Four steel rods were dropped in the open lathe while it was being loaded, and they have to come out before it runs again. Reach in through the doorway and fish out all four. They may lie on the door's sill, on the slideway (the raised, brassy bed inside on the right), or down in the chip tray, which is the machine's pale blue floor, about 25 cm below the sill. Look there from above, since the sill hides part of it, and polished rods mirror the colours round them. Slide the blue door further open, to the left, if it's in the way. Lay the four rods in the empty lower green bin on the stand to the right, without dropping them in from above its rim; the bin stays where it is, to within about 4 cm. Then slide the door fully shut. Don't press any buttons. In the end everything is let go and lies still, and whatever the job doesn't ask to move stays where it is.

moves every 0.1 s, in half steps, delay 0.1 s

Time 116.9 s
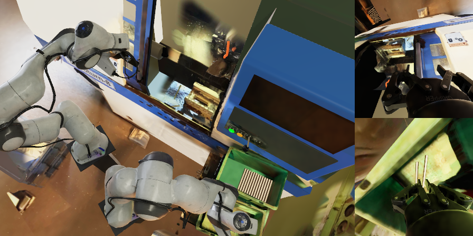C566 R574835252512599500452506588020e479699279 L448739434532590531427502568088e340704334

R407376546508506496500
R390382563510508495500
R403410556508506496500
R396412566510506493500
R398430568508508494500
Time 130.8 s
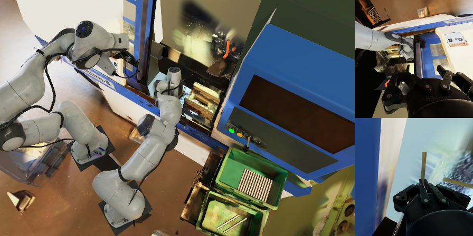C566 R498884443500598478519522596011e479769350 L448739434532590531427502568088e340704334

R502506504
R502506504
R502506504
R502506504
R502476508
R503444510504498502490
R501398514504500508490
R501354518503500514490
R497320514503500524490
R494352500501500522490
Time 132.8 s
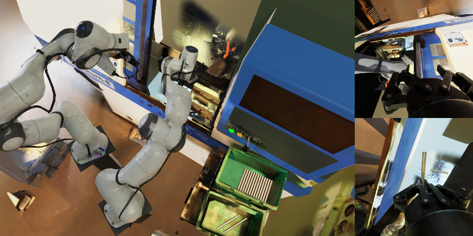C566 R505826441481597487515516598011e487737336 L448739434532590531427502568088e340704334

R494416370500488498490
R486446399500490500490
R479466425500494500490
R477482449
R474490468
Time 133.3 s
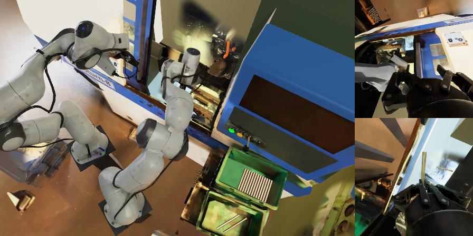C566 R508816427484598486512515598011e488723324 L448739434532590531427502568088e340704334

R476492475
R481488479
R483486479
R485484481
R485484481
R485484481
R485484481
R485484481
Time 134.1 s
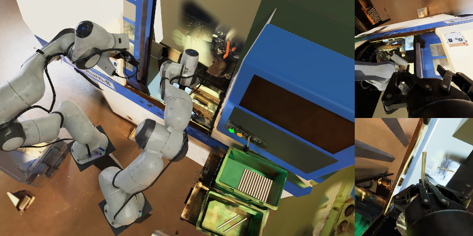C566 R506817427484598486511516598011e487721323 L448739434532590531427502568088e340704334

R487484479
R491488481
R493492486
R494498492
R494500498
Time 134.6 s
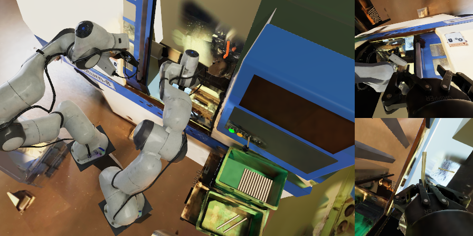C566 R505815425483598487511515598011e486718321 L448739434532590531427502568088e340704334

R494502500
R496500500
R496500500
R496500500
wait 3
R500488472500496500490
R507476445500494498490
R511466419502492494490
R512466425502494492490
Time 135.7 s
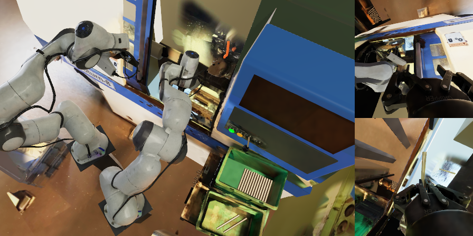C566 R505813421482597487508515599011e485715318 L448739434532590531427502568088e340704334

R511468415499494490490
R507470411499494490490
R506472405500492492490
R505478422500494492490
R507480417500494492490
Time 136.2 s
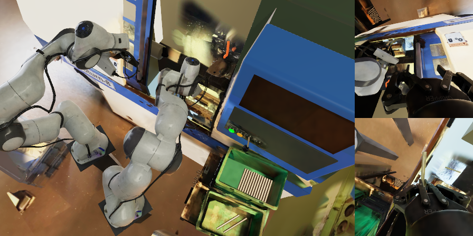C566 R507809405486598487505514599011e479704307 L448739434532590531427502568088e340704334

R507482415502494492490
R507482409502492492490
R507482423502494492490
R509482419500494492490
R507482417502492492490
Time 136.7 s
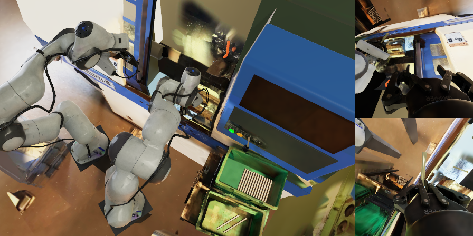C566 R509808390487598486502514599011e468696300 L448739434532590531427502568088e340704334

R507484411502492492490
R508482429501492490490
R508482425501492490490
R505482424501492490490
R507484413502492492490
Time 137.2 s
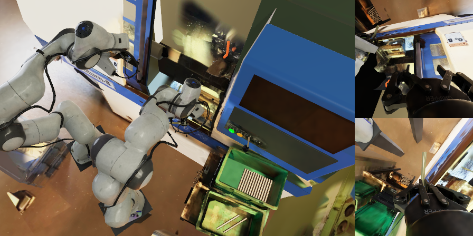C566 R509808375488598487499513599011e454691296 L448739434532590531427502568088e340704334

R512484429501492490490
R514482427501492490490
R512480425501492490490
R511480419504490492490
R510480435504492492490
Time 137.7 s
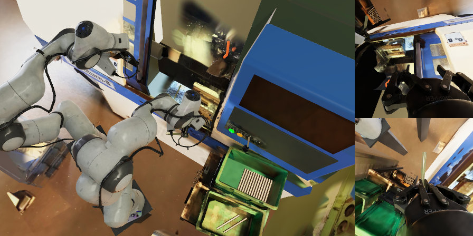C566 R510809359490599486496513599011e440689294 L448739434532590531427502568088e340704334

R510478433504490492490
R510478431504488492490
R509478423504488494490
R506478442504490494490
R508476441506490494490
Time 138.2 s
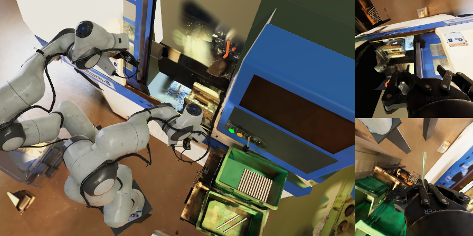C566 R513810343491599486493513599011e429689293 L448739434532590531427502568088e340704334

R508476441506488494490
R512474431506486494490
R509476447506488494490
R513474445506488494490
R517472443506488494490
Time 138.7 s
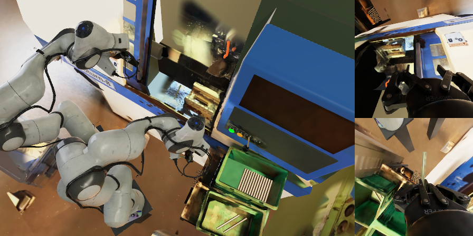C566 R515809328493599488489511599011e422690290 L448739434532590531427502568088e340704334

R522470433506486496490
R519472447504488496490
R527470442504488496490
R532470438502488494490
R542468425502486494490
